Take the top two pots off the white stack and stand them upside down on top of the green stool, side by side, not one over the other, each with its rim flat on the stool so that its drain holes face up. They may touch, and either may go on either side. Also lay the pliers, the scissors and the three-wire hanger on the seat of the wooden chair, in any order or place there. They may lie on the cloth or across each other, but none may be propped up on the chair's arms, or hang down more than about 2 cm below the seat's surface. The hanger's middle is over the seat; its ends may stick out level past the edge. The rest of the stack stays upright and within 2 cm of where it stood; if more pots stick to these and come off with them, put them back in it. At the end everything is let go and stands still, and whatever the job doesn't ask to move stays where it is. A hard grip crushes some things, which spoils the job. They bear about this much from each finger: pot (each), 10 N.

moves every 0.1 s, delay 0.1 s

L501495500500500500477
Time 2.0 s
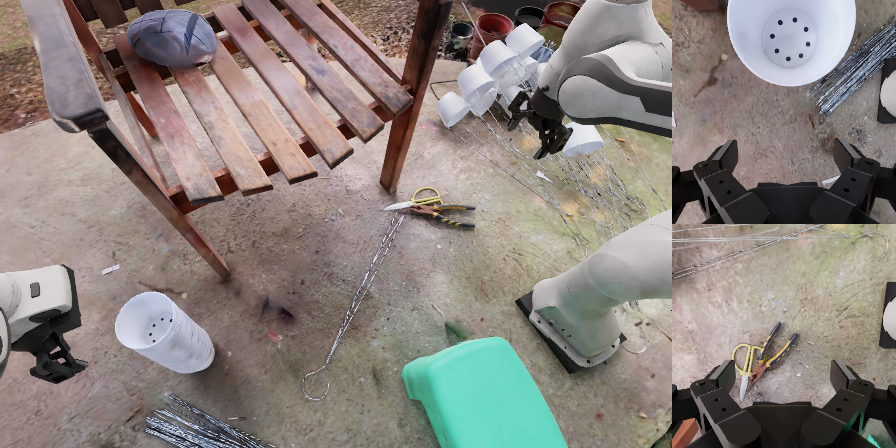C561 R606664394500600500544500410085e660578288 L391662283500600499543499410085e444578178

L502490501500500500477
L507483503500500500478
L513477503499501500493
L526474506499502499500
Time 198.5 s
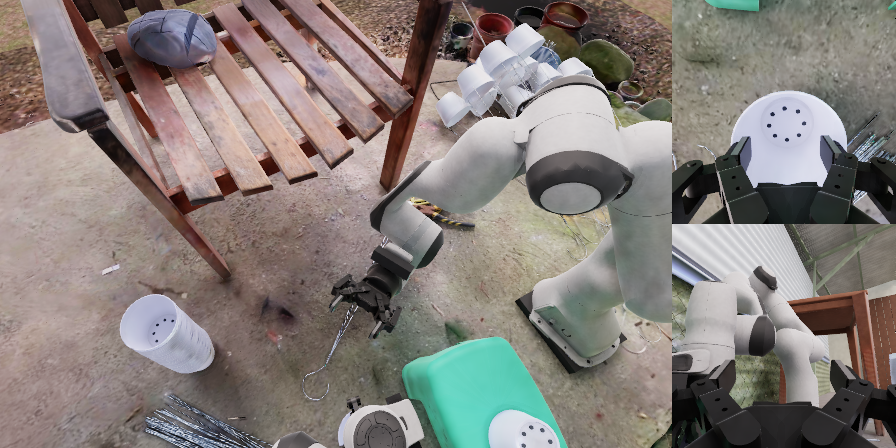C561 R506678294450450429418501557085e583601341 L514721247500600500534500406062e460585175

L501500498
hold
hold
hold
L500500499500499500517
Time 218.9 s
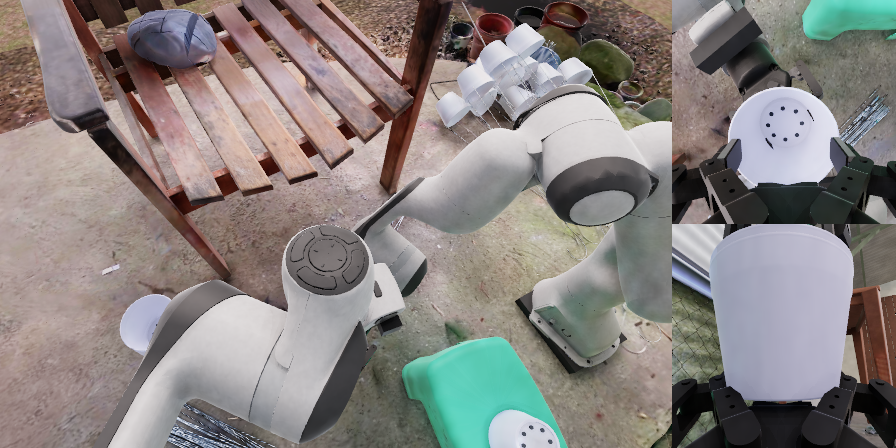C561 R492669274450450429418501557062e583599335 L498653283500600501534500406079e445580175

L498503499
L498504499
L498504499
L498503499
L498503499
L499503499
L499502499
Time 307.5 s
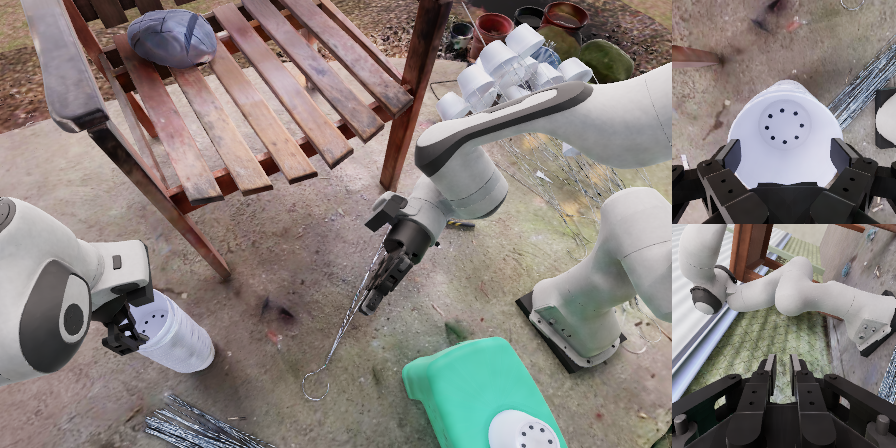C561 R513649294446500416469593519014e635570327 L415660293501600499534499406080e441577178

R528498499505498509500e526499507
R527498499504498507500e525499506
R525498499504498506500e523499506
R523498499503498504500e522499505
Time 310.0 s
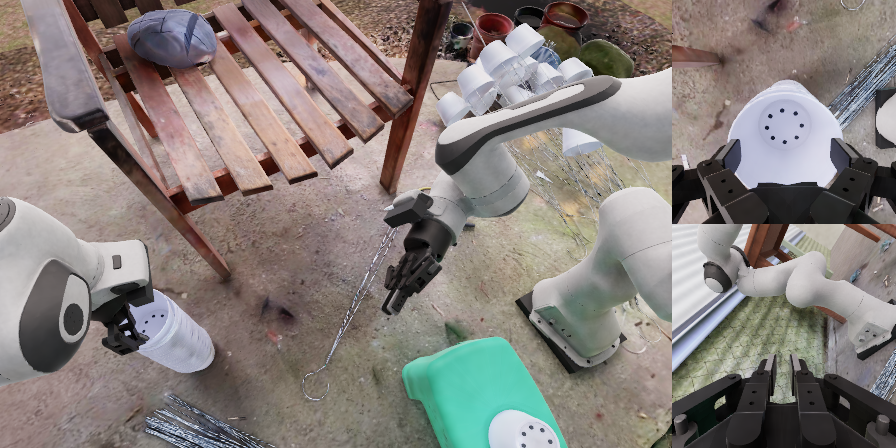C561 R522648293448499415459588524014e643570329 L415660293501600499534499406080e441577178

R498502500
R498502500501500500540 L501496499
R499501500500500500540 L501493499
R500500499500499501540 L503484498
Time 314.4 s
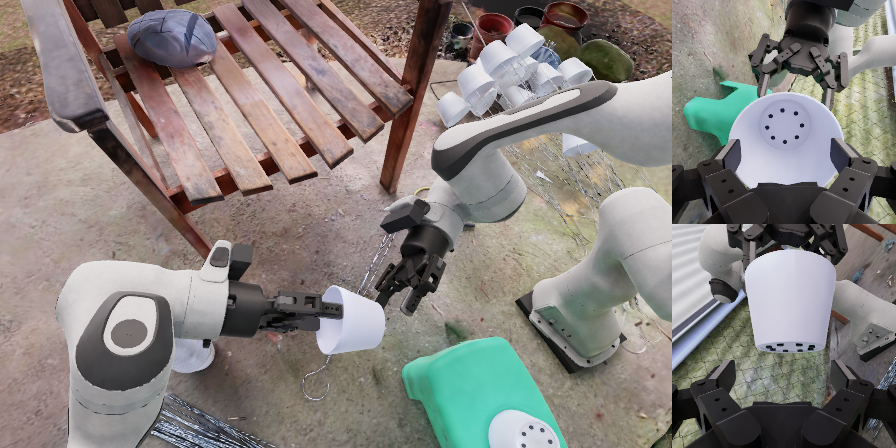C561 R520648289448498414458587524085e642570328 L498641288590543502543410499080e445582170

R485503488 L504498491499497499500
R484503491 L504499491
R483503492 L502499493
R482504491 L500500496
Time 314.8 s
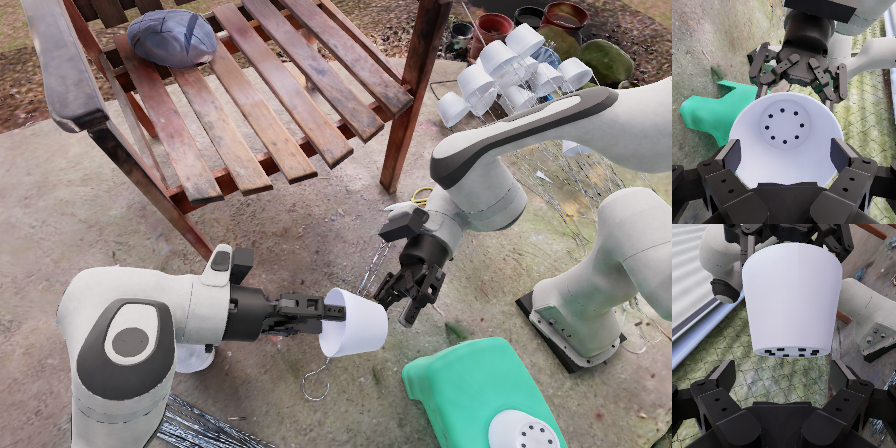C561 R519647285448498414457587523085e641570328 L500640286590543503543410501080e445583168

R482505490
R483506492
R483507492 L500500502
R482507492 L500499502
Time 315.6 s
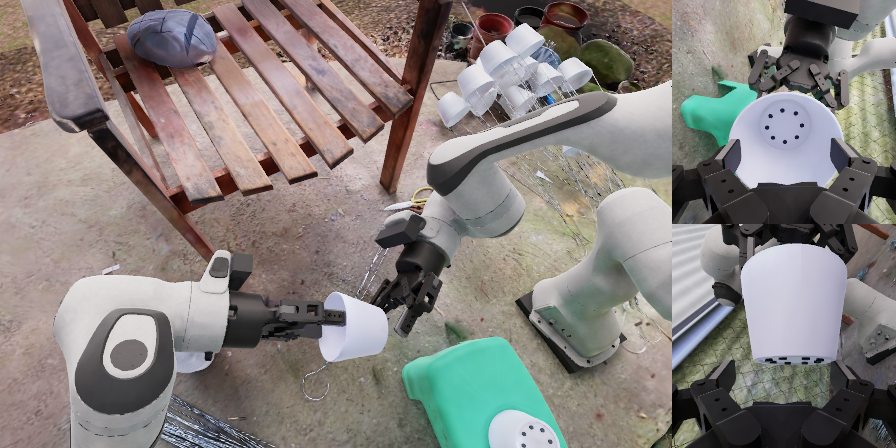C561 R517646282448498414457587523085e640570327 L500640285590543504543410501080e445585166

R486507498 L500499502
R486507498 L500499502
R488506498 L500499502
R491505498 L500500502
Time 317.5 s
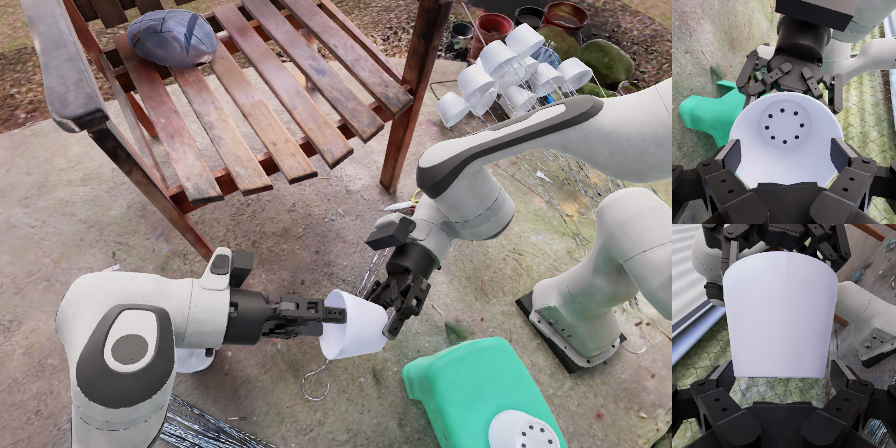C561 R513648282448499415458587525085e636570326 L500640286591542504542409501080e445584167

R502501500
hold
hold
hold
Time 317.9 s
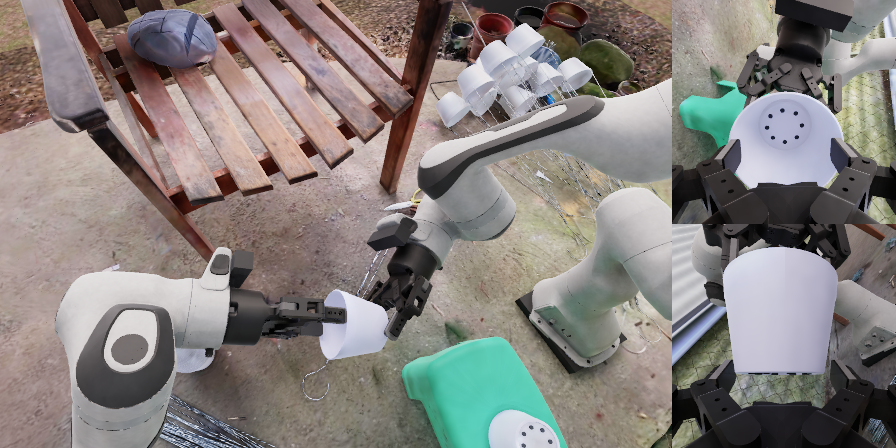C561 R514648281448499415458587525085e636570326 L500640286591542504542409501080e445584167

hold
R499500499
R499500497
R497500493500501500500
R496499490
R495499489
R495500486500501500500
R495500486501502501500
R494500485
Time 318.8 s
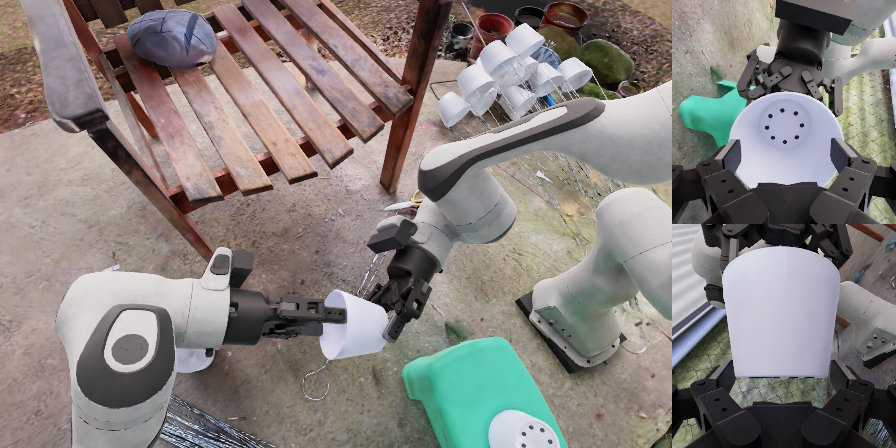C561 R513648280446499416459588525085e636570326 L500640286590542504542409501080e445584167

R495500486
R495499487
R495499490
R495499493
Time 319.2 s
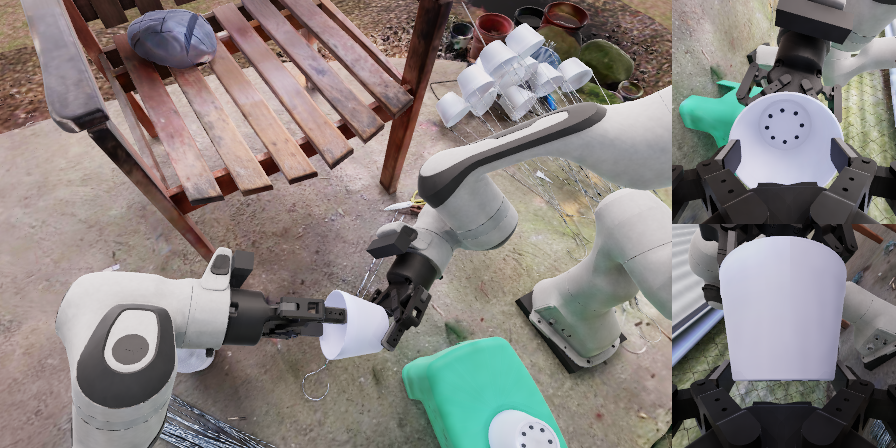C561 R512648277446499416459588525085e636570326 L500640286590542503542409501080e445584167

R495499494
R495499494
R495499494
R496499494
R496499494
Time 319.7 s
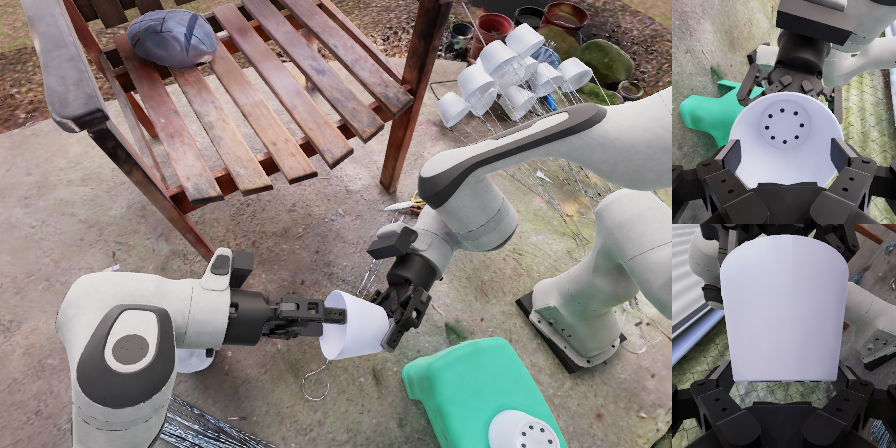C561 R512648277446499416459587525085e636570325 L500640286590542503542409501080e445584167

R496499496
R497500498
R497501500
R498502501
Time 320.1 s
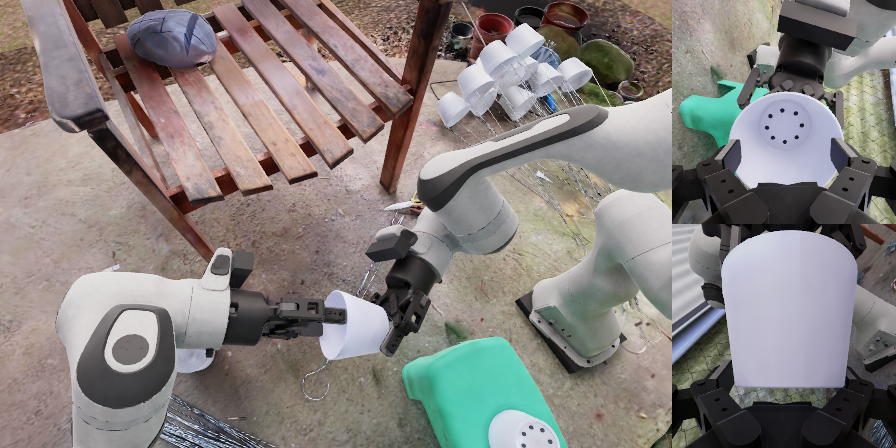C561 R512647276446499416458587526085e636570325 L500640286590542503542409501080e445584167

R499502500
R499502500
R499503500
R498504500
R498504500
R498505500500499499500
R498505500
R498504500
R498503500
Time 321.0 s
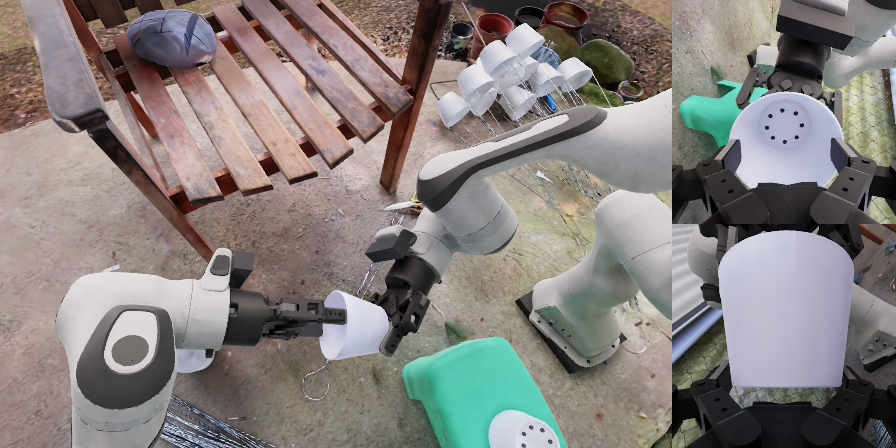C561 R511648276446499416458587526085e636570325 L500640286590543504543410501080e445584167

R498502500
R498502500
hold
hold
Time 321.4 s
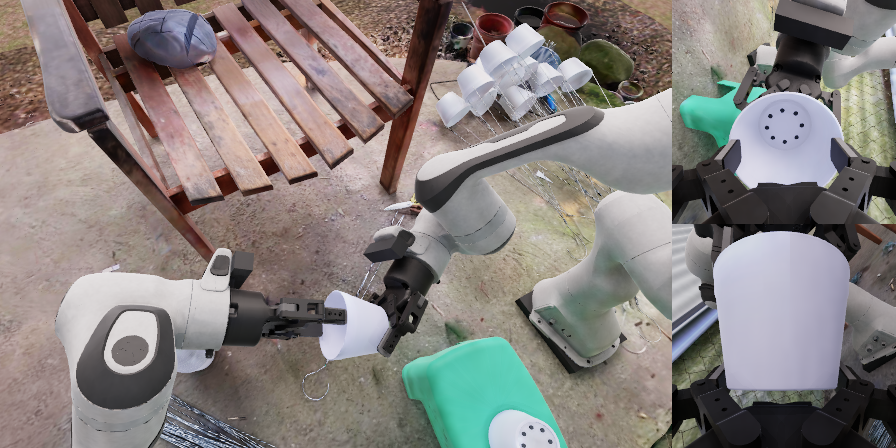C561 R511648276446500416459587527085e635570325 L500640286590543504543410501080e445584167

hold
hold
R502499501
R502499501
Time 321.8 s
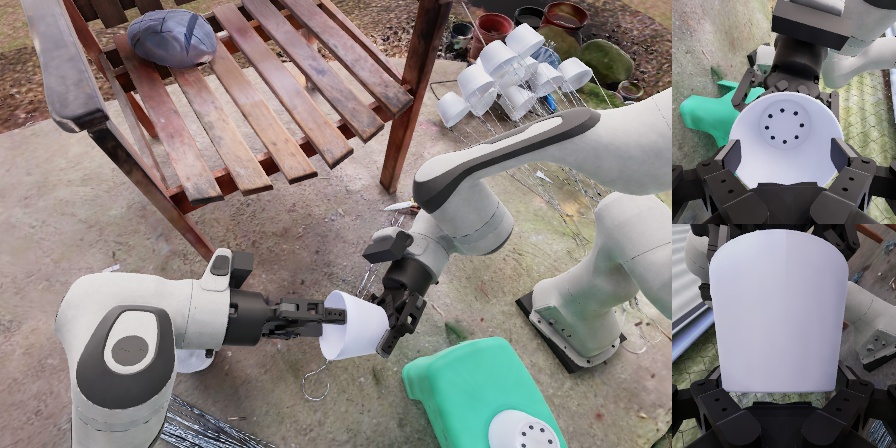C561 R511649275446499416458587526085e634570325 L500640286590543504543410501080e445584167

R502499501
R502499501500500500477
R502499501500500500477
R502499501500500500478
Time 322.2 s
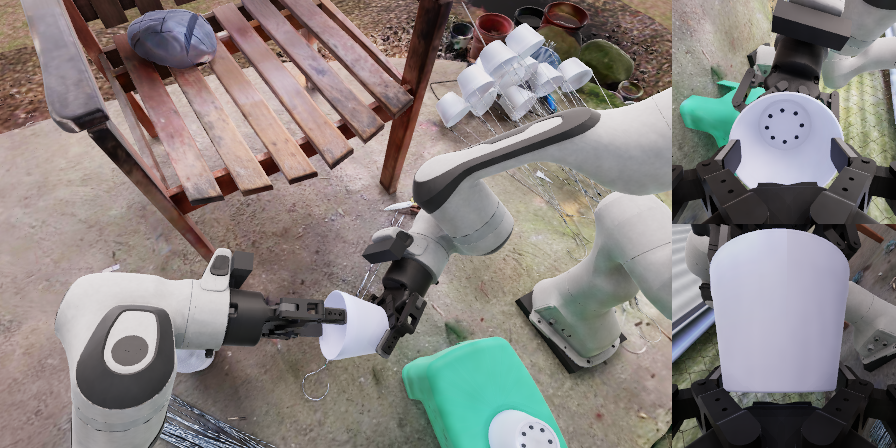C561 R511648275446499416458587526069e634570325 L500640286590543504543410501080e445584167

R502499501500500500493
R501500502
R502500501
R502500501
R502500501
R502500501
R502500501
R502500501
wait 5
L499499500500500500493
L499498500500500500493
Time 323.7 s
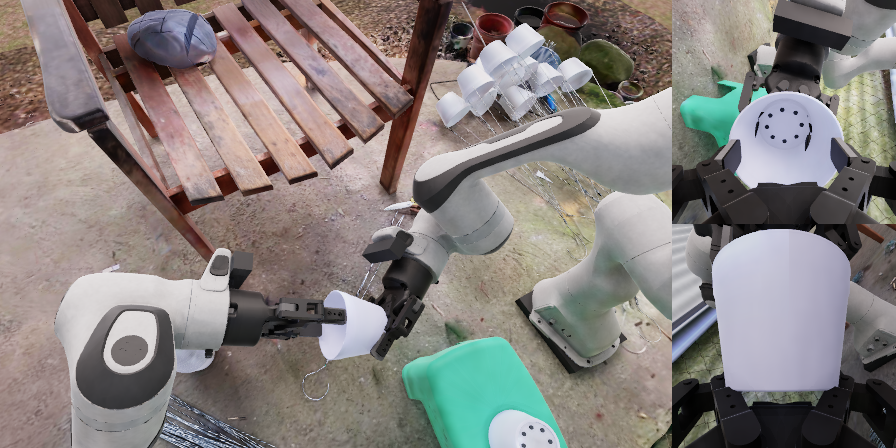C561 R511648276446499416458587526062e634570325 L499641286590543504543410501080e445584167

L495497500500500500493
L492496500
L492496501
L489496501
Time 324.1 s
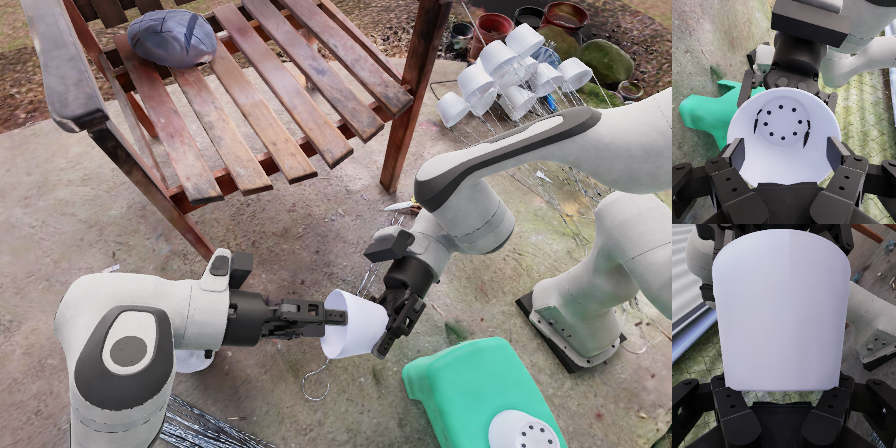C561 R511649276446499416459587526062e635570325 L500640285591542503542409501073e445584167

L500500500
L500500500500500500500
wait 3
L496499500
L492498499500501501500
L482497498501503504500
L472495496502505507500
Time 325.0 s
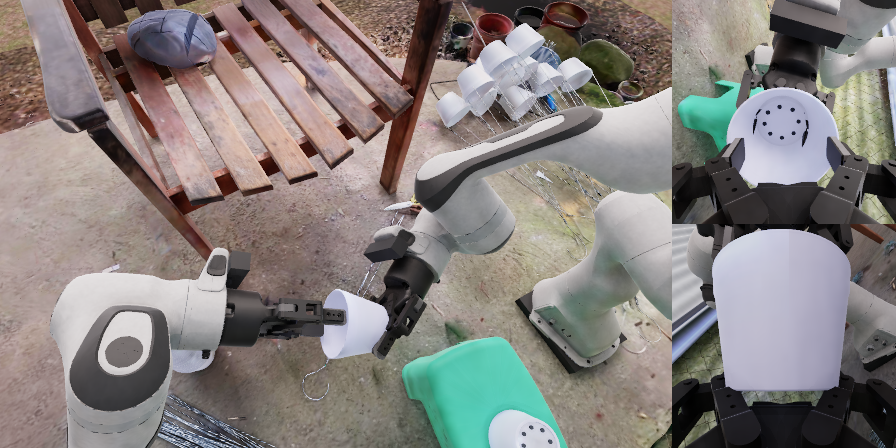C561 R511648276446499416458587526062e635570325 L498639285590543503543410500073e445585166

R501501499500500499500 L460493496503507510500
R502501500499500497500 L453491496504509512500
R502501500499500497500 L461493498504507510500
R506501499499500494500 L459494498504508511500
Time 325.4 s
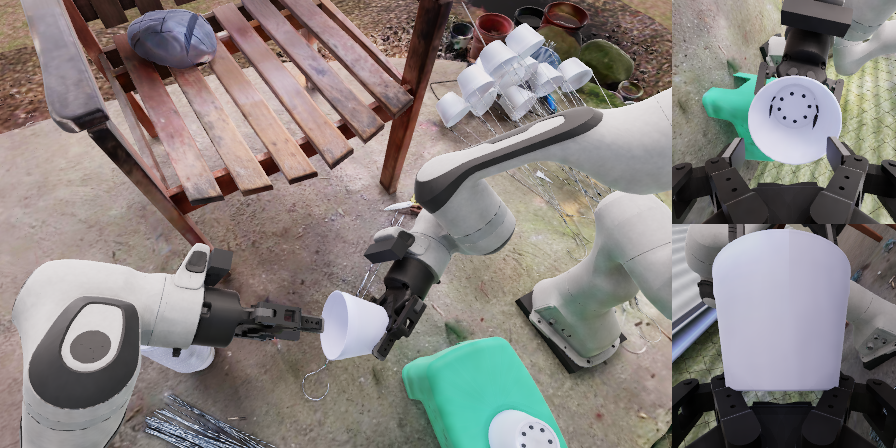C561 R511649276446500416460588526062e635570325 L487637283586552498551414494073e445584167

R510502499499500491500 L457496496505510513500
R511501498499500491500 L459497496504510512500
R516501498499501488500 L456495497504511513500
R519503497498501485500 L453496497504512514500
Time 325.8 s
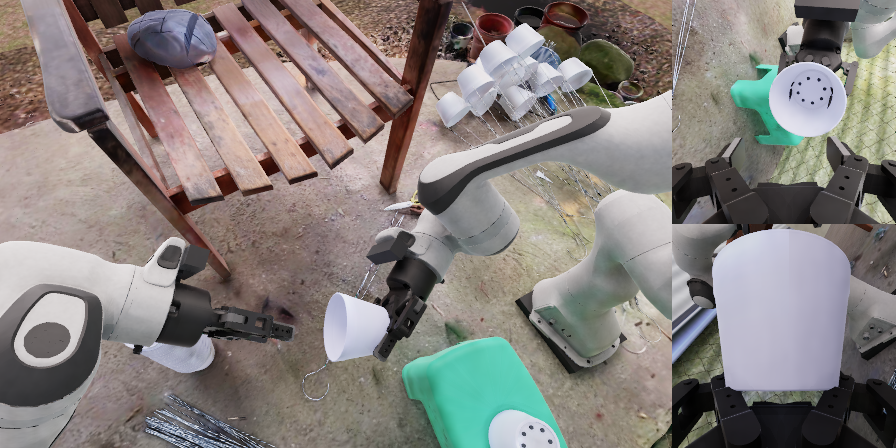C561 R513650275446504416467591526062e637570325 L478637280579561494560421486073e446584167

R519503497498501485500 L457497498503511513500
R522503496498501484500 L454496499503511513500
R523504496498501482500 L451497499503512514500
R522504496498501483500 L456497500502511512500
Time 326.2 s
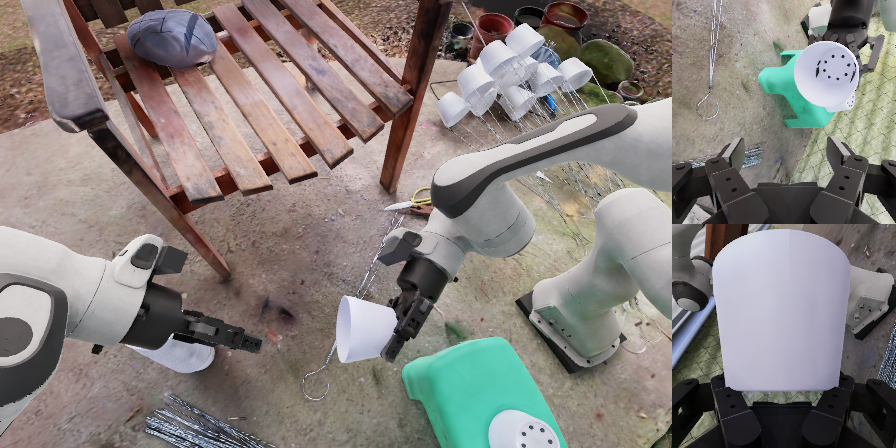C561 R518652275447514417485595526062e644570327 L465636277566574489570434474073e446584168

R523504495497501482500 L454496501502511512500
R524504494497501481500 L451497500503512514500
R522504494497500483500 L455497501502511512500
R523504493497500482500 L453496500502512513500
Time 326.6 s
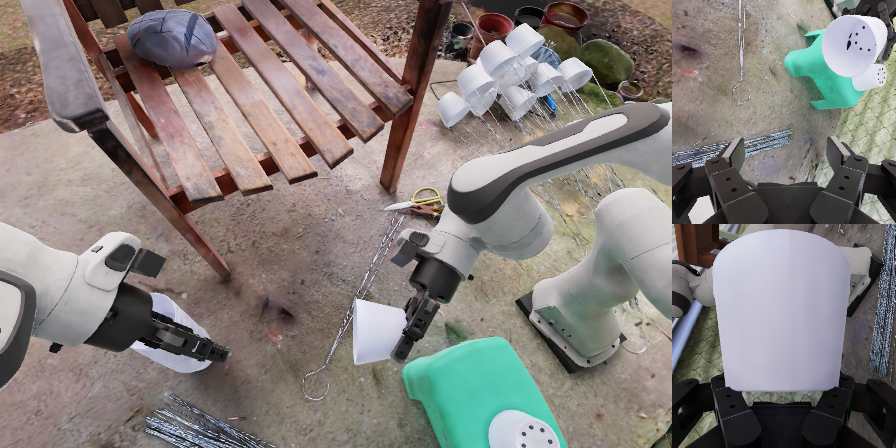C561 R524653275449522417503597524062e651570328 L453635275553583487576446464073e446583169

R524505493497500481500 L450496499502513514500
R522505494498501483500 L454496500502512512500
R524506493498501481500 L452495500502512512500
R526506492498501479500 L449496499502512513500
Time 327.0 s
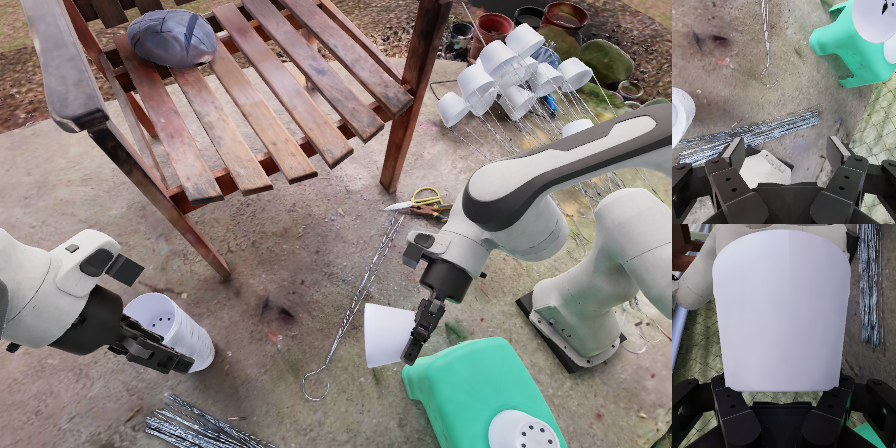C561 R529655274453531417521595523062e656571329 L441634273540591485578458453073e445583169

R522505493497500483500 L458496500501510511500
R524505492497501482500 L461496500501509510500
R527507493497501479500 L462496499501509510500
R531508492497501475500 L466497500501508509500
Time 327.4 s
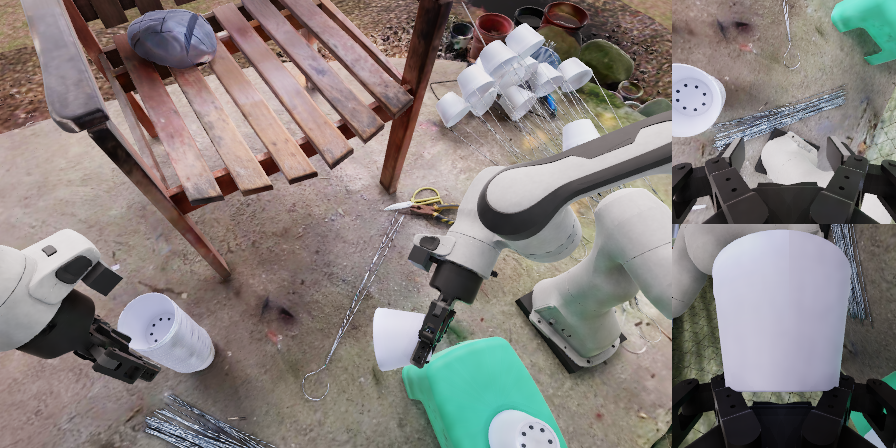C561 R535657273459538417540589521062e661572330 L430633272527595485578469445073e445583169

R532508492497501474500 L471497500501506507500
R533507492497501473500 L479498502501504504500
R533507492497501473500 L485499503500503503500
R534507493496501473500 L488499503
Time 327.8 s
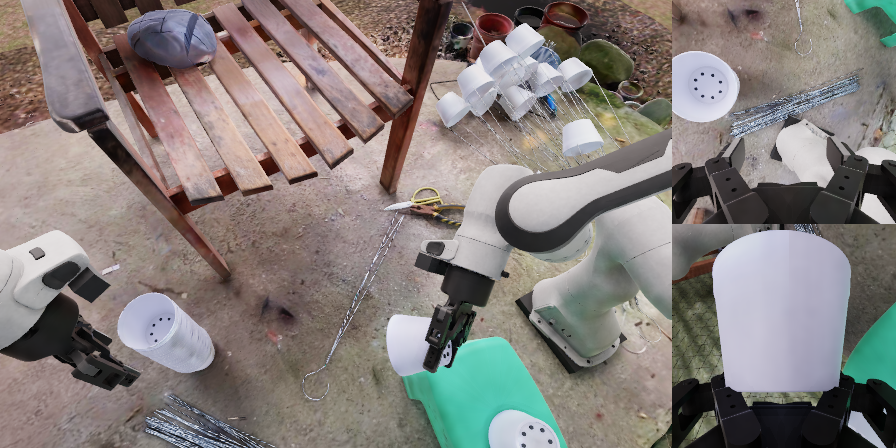C561 R543659272469548418563575520062e665573330 L425633271522596484577473442073e445583169

R534508493496501473500 L489499503
R534508494496501472500 L490499503
R534508494496501472500 L490499503
R533508494496501472500 L491499504
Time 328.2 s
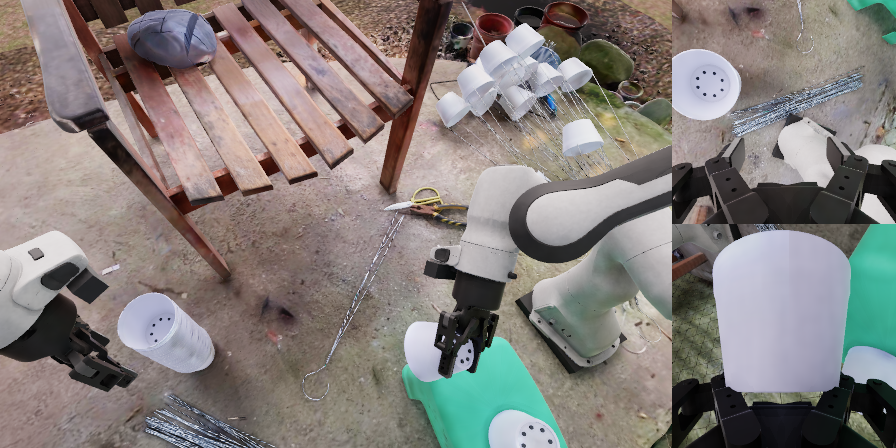C561 R550661270480552417579558518062e668573330 L425633271521597484576474441073e445583169

R533507495496501472500 L494500504
R533507495496501472500 L496500504
R533507495496501472500 L498501504
R532508494497501473500 L499501504
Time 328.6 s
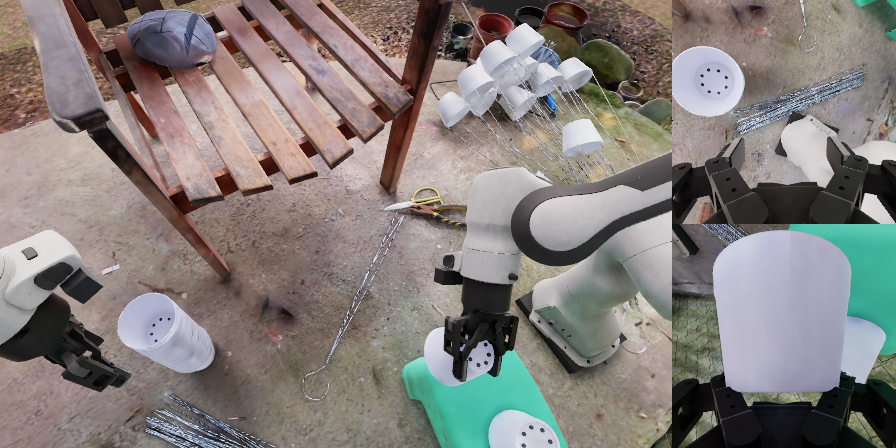C561 R560664269495554416594531515062e668574329 L423632271520597484576474440073e445583169

R531510493497501474500 L499501503
R528514491497501477500
R525518490497500480500
R520522489498499485500
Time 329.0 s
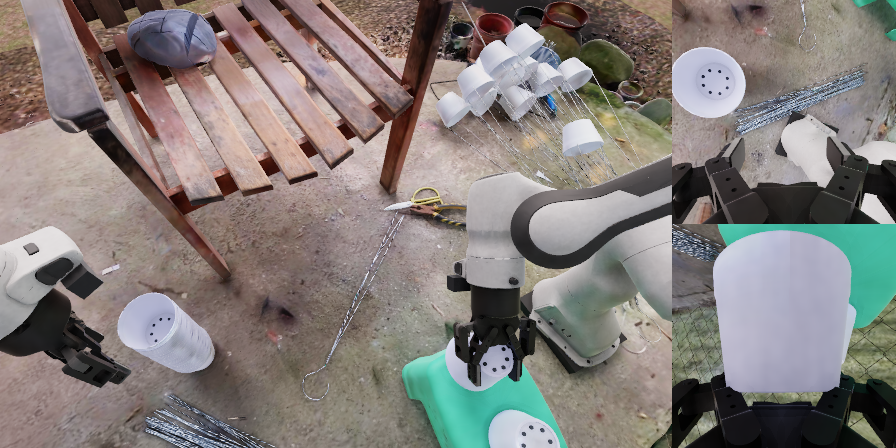C561 R568667267505553415599510512062e668573329 L423633272520597483576474440073e444582171

R514522489498499488500
R509519489497499491500
R505516489497499493500
R502513488496500495500
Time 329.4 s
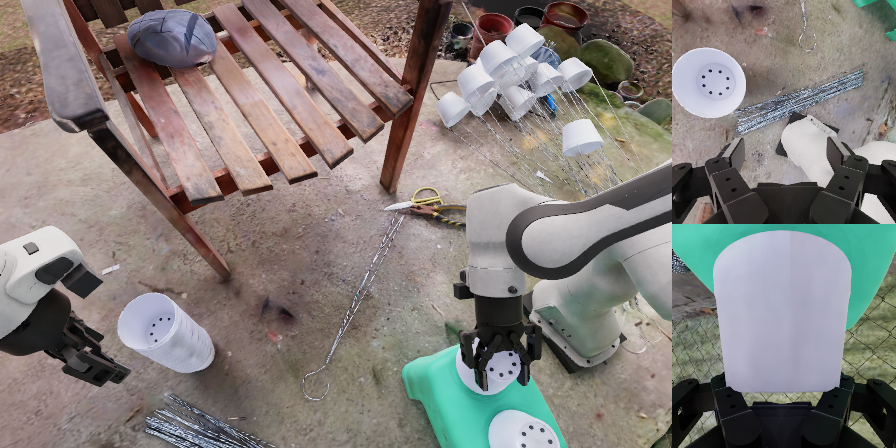C561 R572673266510554416599502513062e666573328 L423633272520597483576474440073e444582171

R501511487496500497500
R500510486496500498500
R500510485495500499500
R499510485495500499500
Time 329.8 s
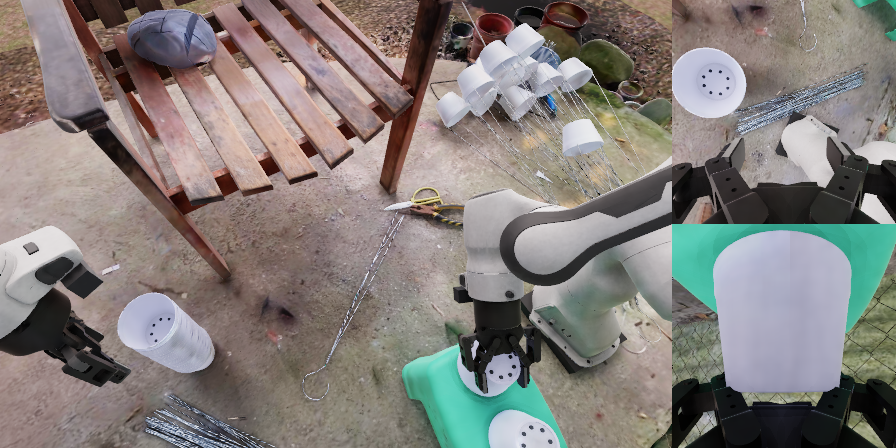C561 R573675266511554416599500513062e663572327 L423633272520597483576474440073e444582171

R499509486496501499500
R498508488496501499500
R498506488496501500500
R498504489496500500500
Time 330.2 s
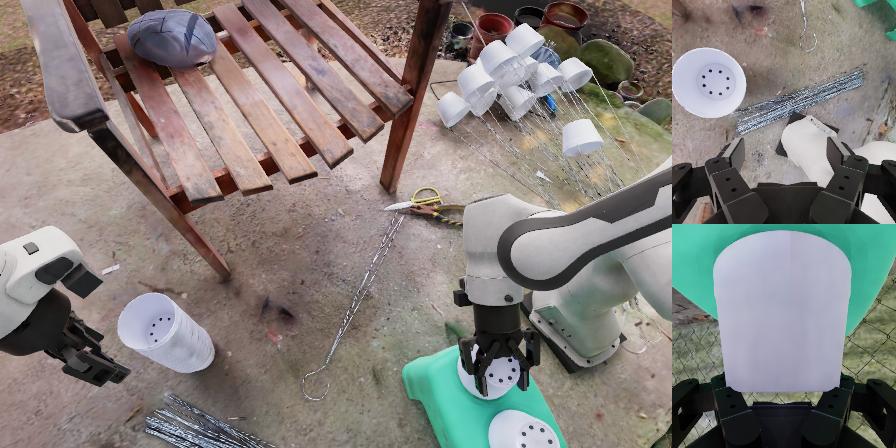C561 R573677265511554416599499513062e662572327 L423633272520597483576474440073e444582171

R498504489496500500500
R498503490496500500500
R498503490495500500500
R498503491496500499500
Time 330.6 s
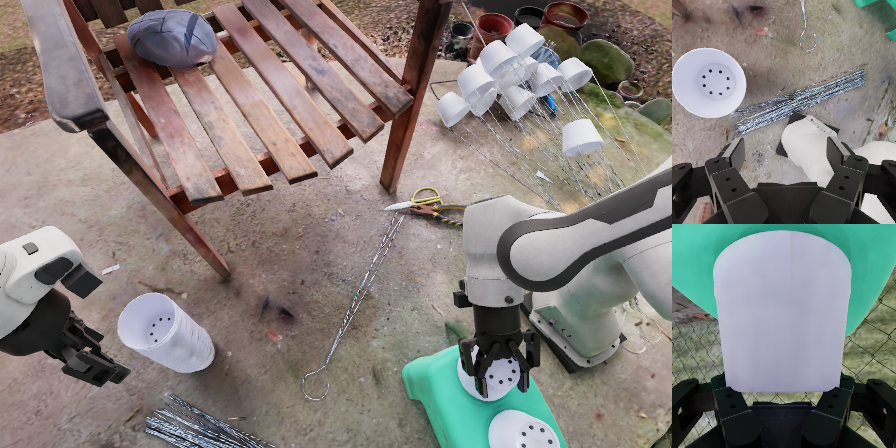C561 R573677263511552415599500513062e661571327 L423632272520597484576474440073e444582170

R498503494
R498501497
R497498499
R497498501
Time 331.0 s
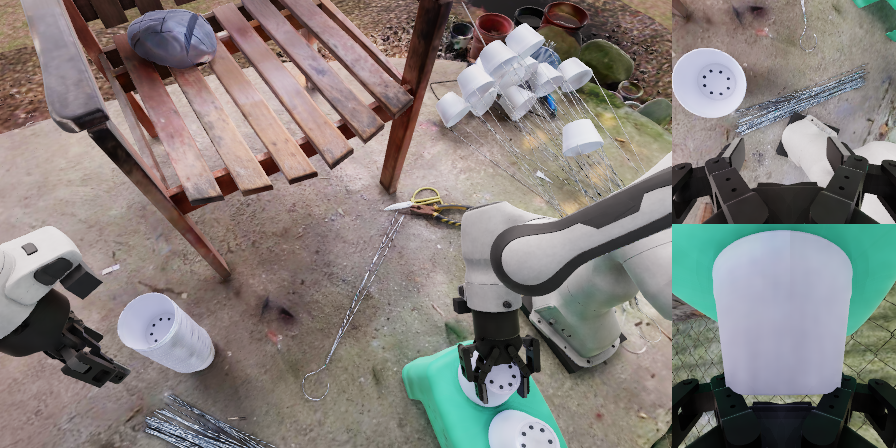C561 R573678262512551414599499513062e658571326 L423632272520597484576474440073e445582170

R497498501
R498498501e501500496
R498498500e501500496
R499498500
R500498501
